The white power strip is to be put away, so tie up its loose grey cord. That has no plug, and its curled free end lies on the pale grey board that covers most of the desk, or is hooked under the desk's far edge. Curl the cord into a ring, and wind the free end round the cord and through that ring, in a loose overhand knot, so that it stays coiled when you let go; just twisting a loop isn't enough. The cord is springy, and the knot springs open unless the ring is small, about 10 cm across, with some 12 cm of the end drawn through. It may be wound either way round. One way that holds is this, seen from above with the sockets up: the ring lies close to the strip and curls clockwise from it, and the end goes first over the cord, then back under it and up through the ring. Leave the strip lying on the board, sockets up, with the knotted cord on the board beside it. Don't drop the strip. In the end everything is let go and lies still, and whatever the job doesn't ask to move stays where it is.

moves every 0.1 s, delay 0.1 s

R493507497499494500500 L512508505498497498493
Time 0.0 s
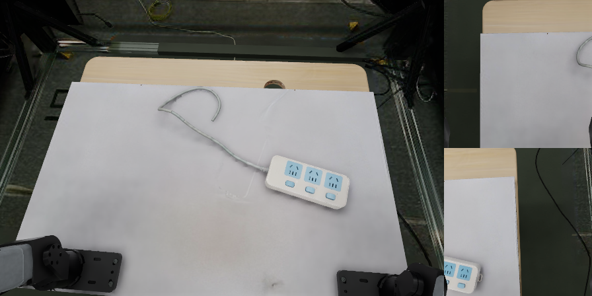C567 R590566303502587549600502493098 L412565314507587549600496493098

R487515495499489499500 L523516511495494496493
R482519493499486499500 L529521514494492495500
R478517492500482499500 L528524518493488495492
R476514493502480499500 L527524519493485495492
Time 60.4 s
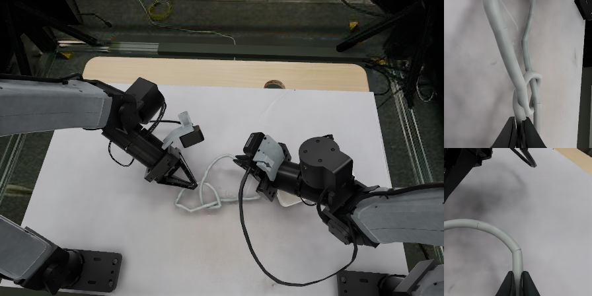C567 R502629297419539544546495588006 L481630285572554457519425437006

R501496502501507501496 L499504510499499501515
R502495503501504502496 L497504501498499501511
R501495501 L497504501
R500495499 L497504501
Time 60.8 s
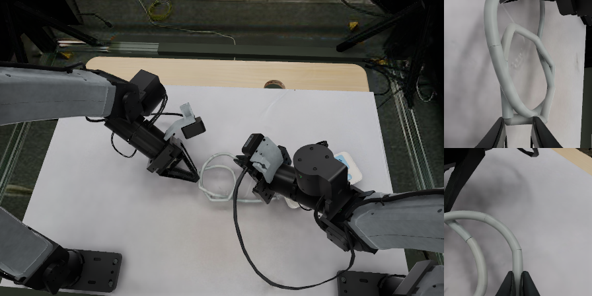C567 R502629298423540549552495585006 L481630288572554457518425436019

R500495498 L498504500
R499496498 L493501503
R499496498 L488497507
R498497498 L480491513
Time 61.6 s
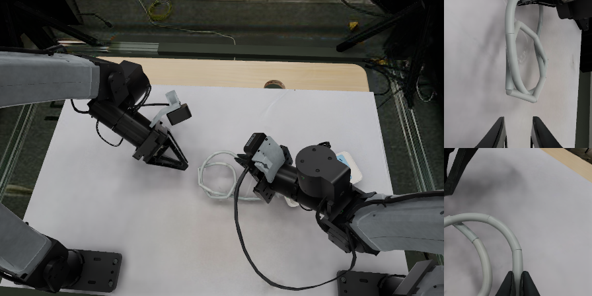C567 R502628298423538551553494585006 L475626293574552458518424438019

L484493504499502503500
L485494505500502503500
L487496502500502503500
L488497501499502503500
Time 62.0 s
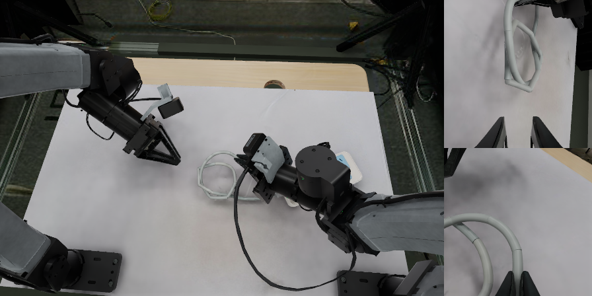C567 R502628298423538550553494585006 L472623295574552458518424438019

L489498502499502503500
L489498504500501503500
L489498503500501503500
L491499502500501503500
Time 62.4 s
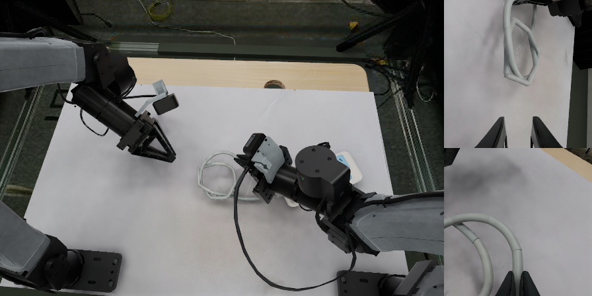C567 R502628298422538550552494585006 L470621296574552457518424438019

L493500501500502503500
L495502500500502503500
L496503500500501503500
L496503500500501503500
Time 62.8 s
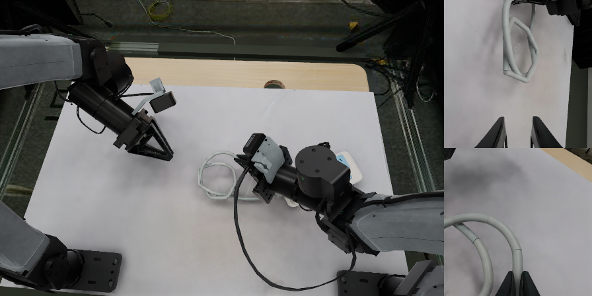C567 R502628298422538550552494585006 L469621296574552457517424438019

L496503500500501503500
L496503500499501503500
L497502501
L498501501
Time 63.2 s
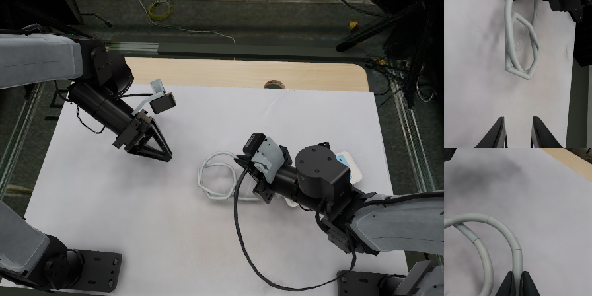C567 R502628298422538550552495585006 L468622296572554456519424438019

hold
hold
hold
hold
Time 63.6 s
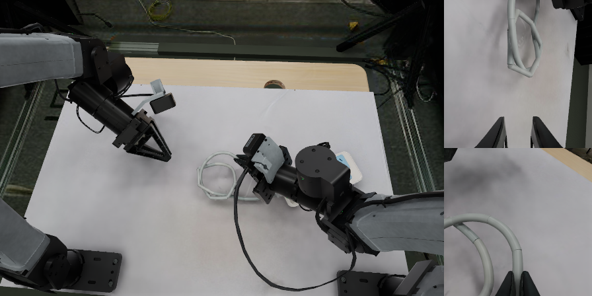C567 R502628298422538550552495585006 L468622296571554456519424438019

R496506508503496494495
R491512516505491487495
R492512515505492488495
R493518516505491485495
R497525512503491483495
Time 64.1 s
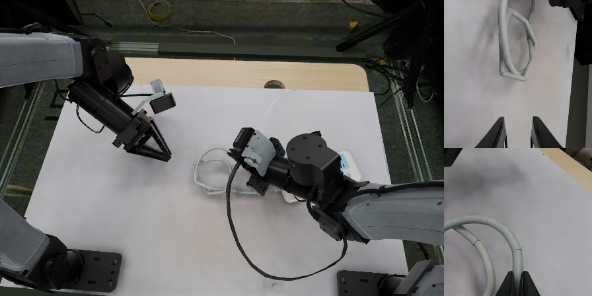C567 R498628302421541546544485589006 L468622296572554456519424438019

R496527514503490483495
R498521510502492487495
R500520508501493488495
R500519506501494489495
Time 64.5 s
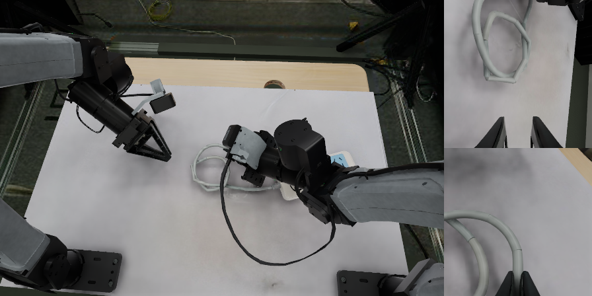C567 R496631305423548542535477591006 L468622296572554456519424438019

R499518509501494489495
R500518509501495490495
R500518509501495490495
R500518508501495490495
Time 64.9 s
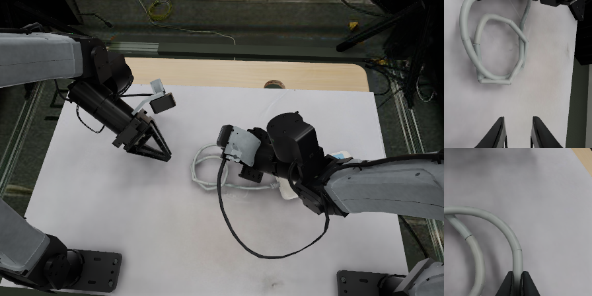C567 R495633307424551540529473592006 L468622296572554456519424438019

R501517507500496491495
R502515505499497493495
R504513504498498495495
R504512503498499496495
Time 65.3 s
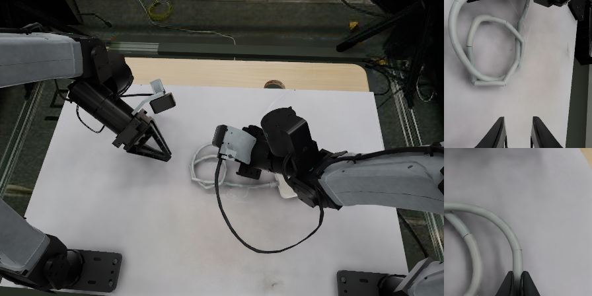C567 R494634308425554538525470592006 L468622296572554456519424438019

R504512503498500496495
R503511503498500497495
R503511503498500497495
R503510503498500497495
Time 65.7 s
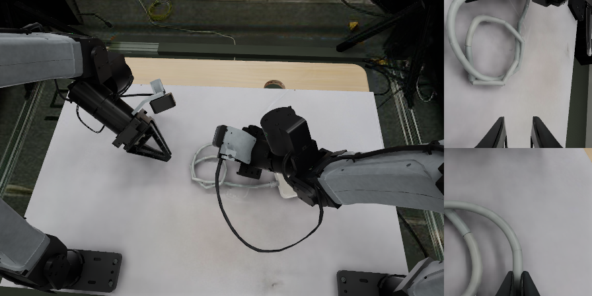C567 R494636308426556537524470592006 L468622296572554456519424438019

R502506501
R501503500
hold
hold
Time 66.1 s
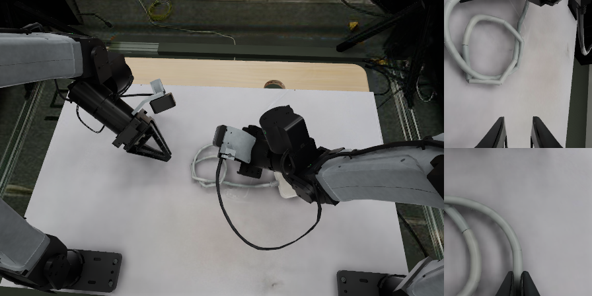C567 R495637309426557537524470593006 L468622296572554456519424438019

hold
R501501500500500500519
R501501500500500500519
R500500500500500500515
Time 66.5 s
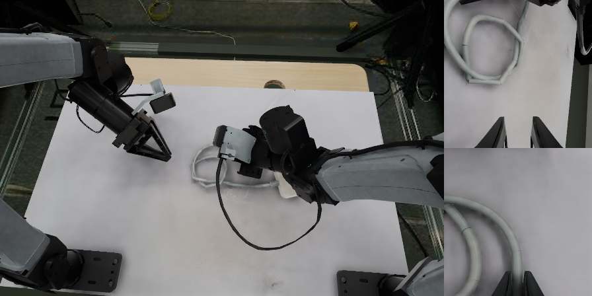C567 R495637309427557537524471593023 L468622296572554456519424438019

hold
hold
hold
R507491495 L494490505500492500506
R514481491 L487481510501484500506
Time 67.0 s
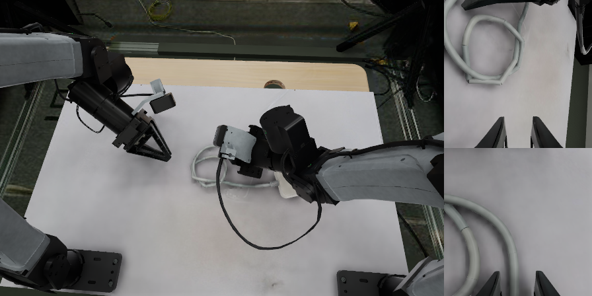C567 R495637309427557537524471593024 L467621297573554458521424439023

R521469488500500500507 L481471513501477500510
R525461485500500500507 L481466513501474500507
R525461483499499500510 L482467513500473500509
R527469479497499498507 L483470513498473499506
